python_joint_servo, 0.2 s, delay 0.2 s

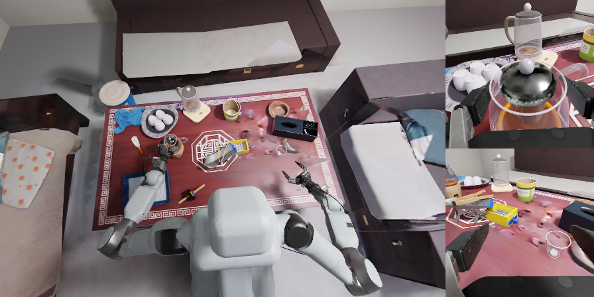R joints -120 43 58 100 48 21 -41, 339 -370 219, 82 51 -26, 53 -85 0, 100. L joints 66 -33 -6 -97 -53 -2 -6, 570 327 192, 92 -21 -34, -22 -98 0, 81. Camera 0 40 1411, 37 -2 -93, -7 -100 0
right.servo_j([-2.096, 0.751, 1.005, 1.742, 0.840, 0.369, -0.707])
right.gripper.move(0.100)
left.servo_j([1.152, -0.577, -0.112, -1.699, -0.929, -0.040, -0.102])
left.gripper.move(0.081)

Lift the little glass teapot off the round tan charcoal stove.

left.servo_j([1.115, -0.609, -0.105, -1.803, -0.923, 0.065, -0.237])
left.gripper.move(0.040)
